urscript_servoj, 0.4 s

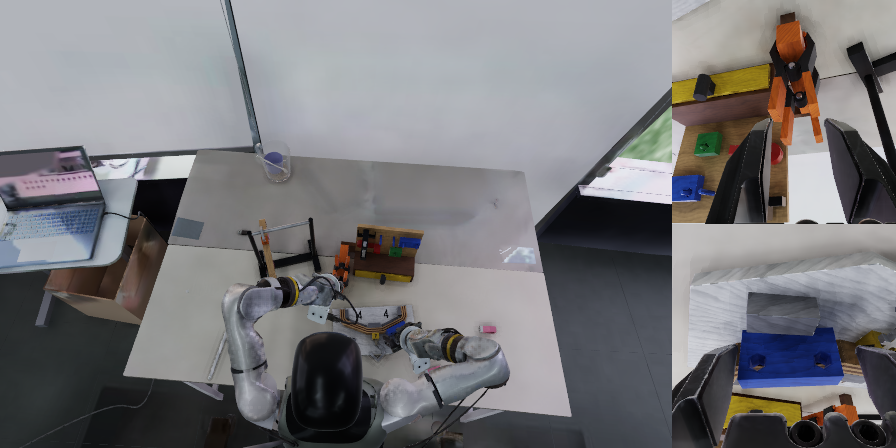R joints -92 -87 132 -32 -86 -9 15, 225 -172 34, 42 27 -87, -49 87 3, 68. L joints -133 36 -125 -11 15 -12 -33, 312 5 150, 48 -16 -86, 33 94 1, 28. Camera -90 -17 1136, 51 2 -86, 4 -100 0
servoj([-1.6066, -1.5141, 2.3060, -0.5624, -1.5016, -0.1564, 0.2605]) # right
rq_move(42) # right
servoj([-2.3141, 0.6246, -2.1731, -0.1966, 0.2685, -0.2060, -0.5698]) # left
rq_move(166) # left

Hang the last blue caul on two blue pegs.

servoj([-1.5323, -1.5187, 2.2268, -0.5565, -1.5144, -0.1656, 0.2816]) # right
rq_move(167) # left
